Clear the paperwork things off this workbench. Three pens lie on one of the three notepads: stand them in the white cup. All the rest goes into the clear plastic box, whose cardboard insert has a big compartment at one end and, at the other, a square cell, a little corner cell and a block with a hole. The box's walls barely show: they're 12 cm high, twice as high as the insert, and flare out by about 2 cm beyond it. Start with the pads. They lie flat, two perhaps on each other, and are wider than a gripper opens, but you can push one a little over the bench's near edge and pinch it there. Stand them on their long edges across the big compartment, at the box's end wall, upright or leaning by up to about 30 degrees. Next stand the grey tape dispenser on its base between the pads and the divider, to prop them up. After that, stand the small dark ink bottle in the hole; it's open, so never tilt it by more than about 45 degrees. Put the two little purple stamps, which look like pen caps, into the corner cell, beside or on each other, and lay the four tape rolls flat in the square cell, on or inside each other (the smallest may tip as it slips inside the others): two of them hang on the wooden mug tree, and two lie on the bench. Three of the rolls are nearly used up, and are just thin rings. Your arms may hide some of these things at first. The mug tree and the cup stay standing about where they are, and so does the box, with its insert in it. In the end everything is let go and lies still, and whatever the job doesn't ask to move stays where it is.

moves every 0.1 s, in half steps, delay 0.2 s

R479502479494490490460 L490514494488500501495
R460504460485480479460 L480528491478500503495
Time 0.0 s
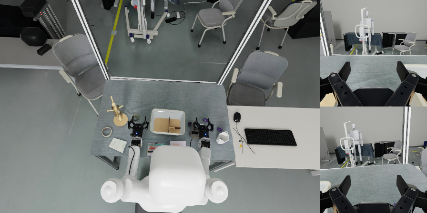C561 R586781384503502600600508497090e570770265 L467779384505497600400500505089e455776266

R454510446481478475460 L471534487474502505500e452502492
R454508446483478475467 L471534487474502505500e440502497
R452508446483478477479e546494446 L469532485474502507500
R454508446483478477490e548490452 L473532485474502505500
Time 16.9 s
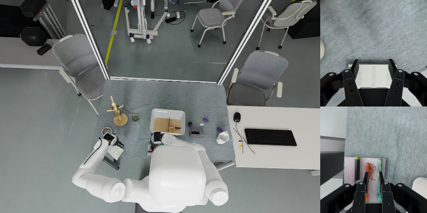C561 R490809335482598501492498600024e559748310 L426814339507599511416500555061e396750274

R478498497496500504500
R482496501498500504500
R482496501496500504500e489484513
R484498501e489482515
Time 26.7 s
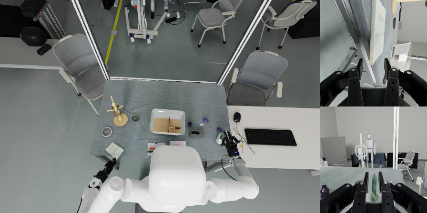C561 R628785355481489598598502519023e623741260 L421819309547535581482594470045e412756222

R503468476
R509468472
R505484484
R503486486 Le516510497
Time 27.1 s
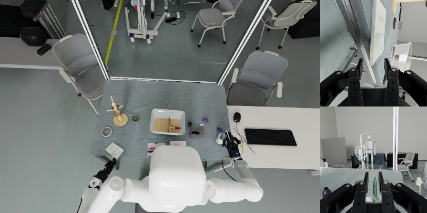C561 R629780352481488597598503519023e625738258 L421819309547535581482594470045e412756222

R503484486 Le518510497
R505484486
R504488490
R502488490e501496482
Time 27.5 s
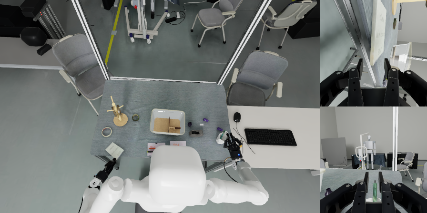C561 R629777349481488598598503519023e628734254 L421819309546535581482594470045e413757222

R502486490e501496480
R501490488 Le518510499
R502492490 Le520512497
R504494496
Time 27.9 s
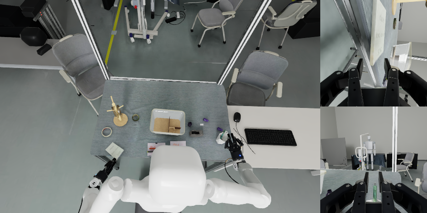C561 R629775347481488597598503519023e628733252 L421819309547536581481593470045e414757222

R502496500
hold
hold
L507498516510500496500
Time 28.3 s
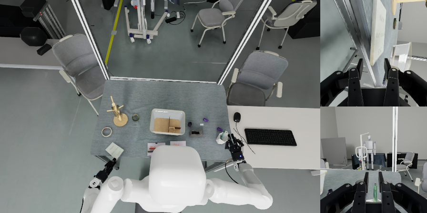C561 R629774347481489598598503519023e629732251 L421819309546535581482594470045e416759222

L515496529520498491500
L515500531516498491500
L513502525508500496500
L507492512e522512503
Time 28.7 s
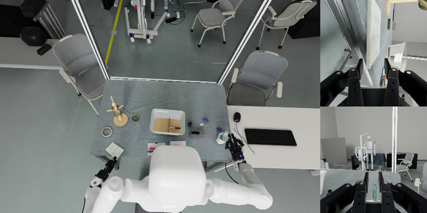C561 R630774347481488598598503519023e629732251 L423819313547526584486597478045e418761224

L502484500e524506489
L498480498
L500484496
L500488496498498500460
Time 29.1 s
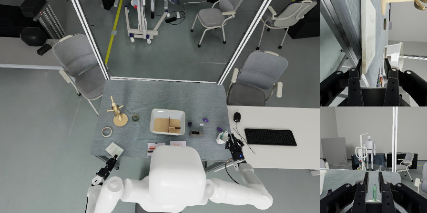C561 R630774347481488598598502519023e629732251 L424815315548524585487597480045e421763225

L498490494498498500460
L498496494500500500469
L498500496500500500489e512504499
L498466498500500500493e507492480
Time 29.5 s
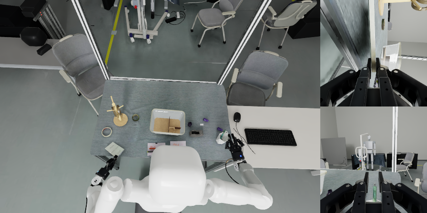C561 R630774347481488598598502519023e629732251 L424814315547524585487597480008e421762223

L500428500500498500493
L498448494500500500493
L498486492
L498502496
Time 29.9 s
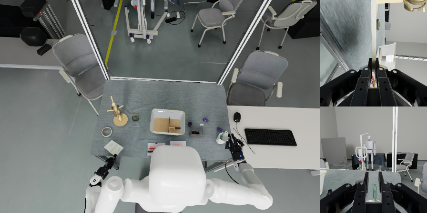C561 R630774347481488598598502519023e629732251 L424804315547523585487597480008e421760220

L498502496
L498502496
L498502496
hold
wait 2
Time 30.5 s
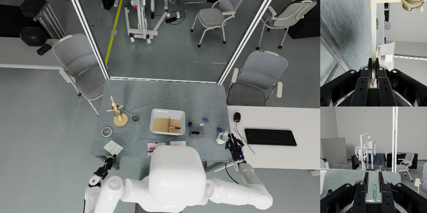C561 R630774347481488598598502519023e629732251 L424805315548524585487597480008e420759220

hold
R476510499496494494500 L513482519502514494493
R450518500489488488500 L526462541503526488493
R460514500492492492500 L520466539504520492493
R462514500492490492500 L522466537504522492493
R448522500487486489500 L532458543503530488493
R462512502492492492500 L520466537506522494493
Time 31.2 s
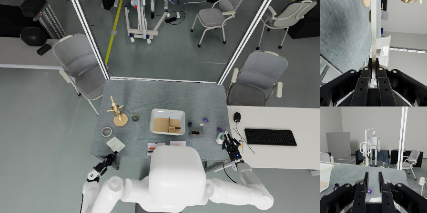C561 R621777347474496596596498526023e629731251 L428799320562519576492598482008e415760226

R460508502494492492500 L522466535504522494493
R448516498489488488500 L532460539502530492493
R460512500494490492500 L522464537504524496493
R462508502494490492500 L524466535504524496493
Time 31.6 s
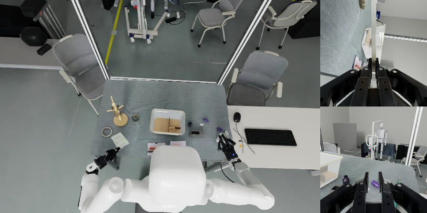C561 R610781347465506594593493535023e630730251 L434791328578513562495599485008e409760237

R448514500489488488500 L536460536502532496493
R460508500494490492500 L525464533504522498493
R460508500496490492500 L527464533502522500493
R448514498491488488500 L539460532500532502493
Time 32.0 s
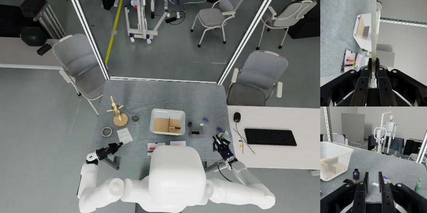C561 R602783346460513591590490541023e630729251 L438784334587511549495599487008e405760247

R460508500494492494500 L527462533504524502493
R460508500494490494500 L529464531502522504493
R448514500489488488500 L541462530500530508493
R458508502494492492500 L531464529504524506493
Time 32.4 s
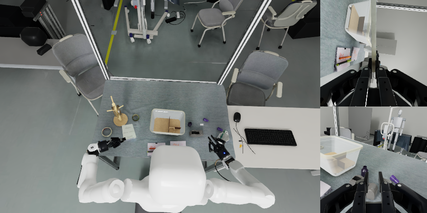C561 R594786345454521586586487549023e630730252 L445779338594512532492599486008e403759259

R456506500496490492500e494512500 L533466531504522510493
R444514496491486488500e492516504 L545466530501528514493
R460508500494492494500 L533466525502520510493
R458506500494492494500 L533468525503518514493e489470557
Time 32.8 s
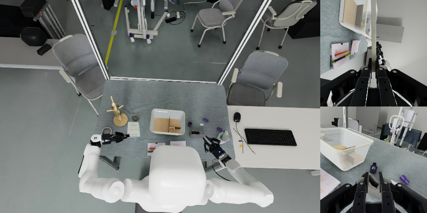C561 R584789345450531581581483557023e630731254 L453773344597519513482598489008e401756271

R442512497489488488500 L545470524501524520493e491462572
R430512497489484488500 L552460534505528526493
R432512499491484488500 L554462534505526528493
R430512499491484488500 L558462533505522530493
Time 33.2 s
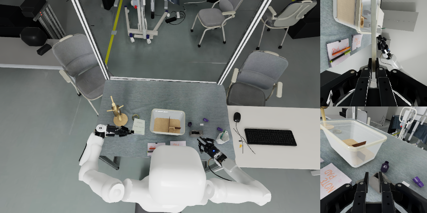C561 R573792344446540574574482564023e628733256 L460767348595532498468594492008e402751285

R430510499489484488500 L559466531505522532493
R430508499489484488500 L557470529506520534493e522444581
R430508499489484486500 L557474529506516536493e524438579
R428510497489484486500 L551478530506512538493
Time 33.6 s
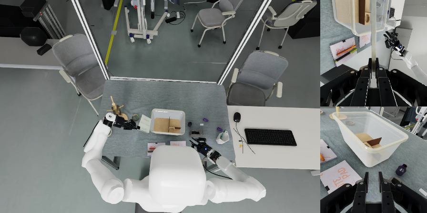C561 R559796342443553562564481575023e625738262 L472762354581556485443582500008e407741302

R428508497491484488500 L551480530508510536493
R426508497491484488500 L551484526508508536493
R428508499489484488500 L549488526506506538493
R426506499489484488500 L549492526508506538493e553434560
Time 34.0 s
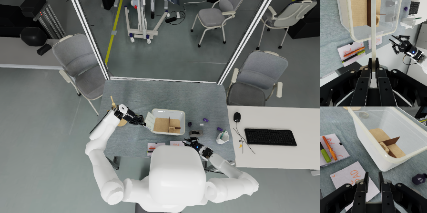C561 R545799340443564551553482583023e619744269 L481760360562577483423563506008e415730315

R428506497491484486500e454534540 L547492528510504538493e556430554
R426506495489482486500e450534540 L539496530510502540493
R426506497489484488500 L543498528510502538493
R428508499489484488500 L543504524512500536493
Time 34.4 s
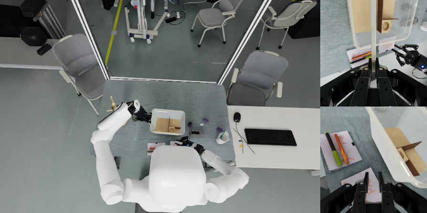C561 R533802339445573539542484589023e612749276 L488761364541590485410542509008e425721324

R428510495489484486500 L539508526514498537493
R428506497489484484500 L527532519509500528493e559470517
R426506495489482484500 L517552511507502516493e538492508
R426506495491482486500 L498564508504500508493
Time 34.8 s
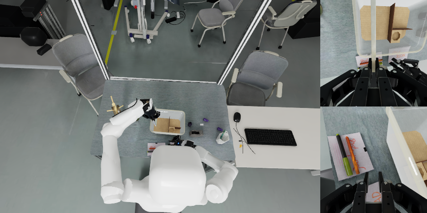C561 R518804337450583525529488595023e599754287 L496766369518598493402518509008e438716329

R428506493489484484500 L498568500
R428506491489484482500 L496572498
R426504491489482484500 L496572496
R427506489489482484500 L496568496
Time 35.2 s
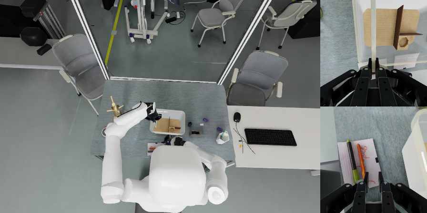C561 R506806335458590514518493598023e586755295 L494778370516599494402517509008e441719329

R430504491491484482500 L496566496
R427504489491482482500 L500552498
R427502487489482480500 L502538498
R456500494493490488500 L506520498500502500514
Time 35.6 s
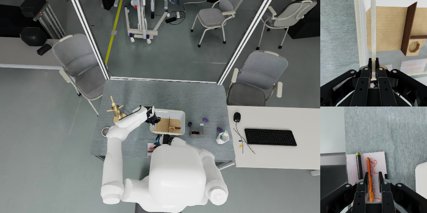C561 R491808332471596501504500600023e569754303 L493791370516598493402517509008e442726327

R482496499 L510508498500502502510
L510500500500502502507
L506500500
L498468502
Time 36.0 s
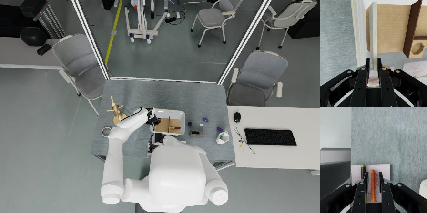C561 R487808332473596498501502600023e561752306 L494793370515599493402516510017e443727327

L494438502
Re507488514 L494446506
Re507486516 L482450505
R502498506 L472450499
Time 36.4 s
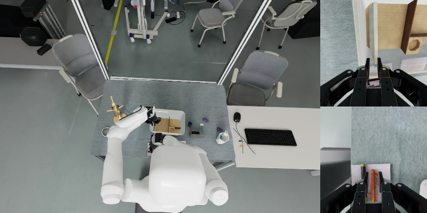C561 R487808331473596498501503600023e561752306 L493785370515599493402516510017e441723328

L470450505
L474462503
L474472501
L476478501
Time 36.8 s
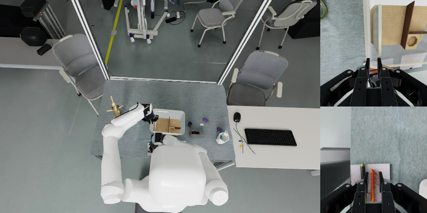C561 R487808332474596498501502600023e562750307 L488777369515599492402516510017e435719328

L480482501
Re505490512 L486484501
Re505488512 L488486501
R502498504 L490486500
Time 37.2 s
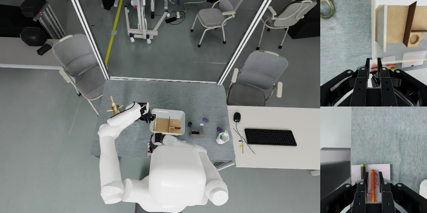C561 R487808331474596498501502600023e562750308 L483773369515599493402516510017e431717327

L488488501
L488488501
L492490502e488480501
L498492502e494480502
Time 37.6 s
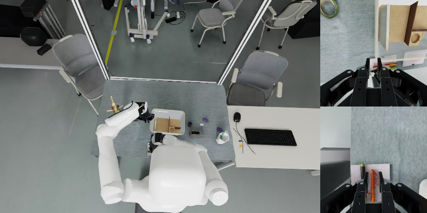C561 R487808332474596499501502600023e562749309 L481772369515599493402516510017e429715327

L498494504
hold
hold
hold
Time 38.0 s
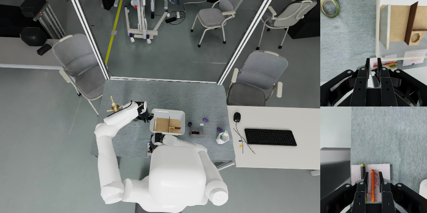C561 R487809332473596499501502600023e561749309 L481771369515599493402516510017e428713327

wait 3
R498524500
R496546500
R496552496
R494546494
R496532496
R498520496
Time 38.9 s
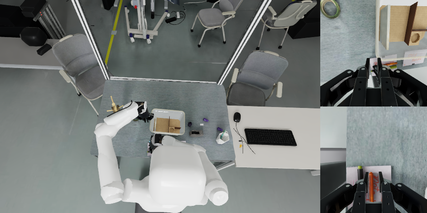C561 R486817332473596499501501600023e560750308 L481771369515599493402516510017e428713327

R500510496500500500477
R500506496500500500477
R500504496500500500487
R500502498500500500491
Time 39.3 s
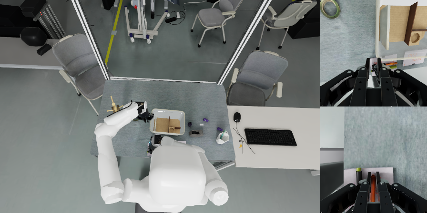C561 R486819332473596499501502600009e558751307 L481771369515599493402516510017e428713327

R500502498500500500491
R500504498500500500491
R500480498
R500458498
R500444502
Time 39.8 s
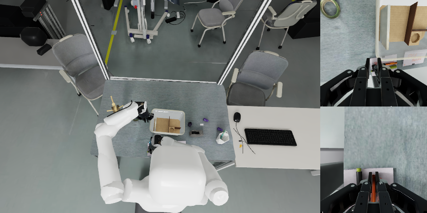C561 R486818331474596499501502600009e559750307 L481771369515599493402516510017e428713327

R500440506
R500462506
R498486506e503488512
R500498504e500490510
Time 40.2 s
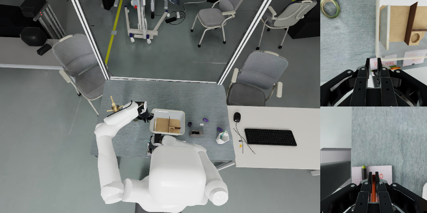C561 R486808331473596499501502600009e561749309 L481771369515599493402516510017e428713327

R500496506
R500496504
R500498504
R500498504
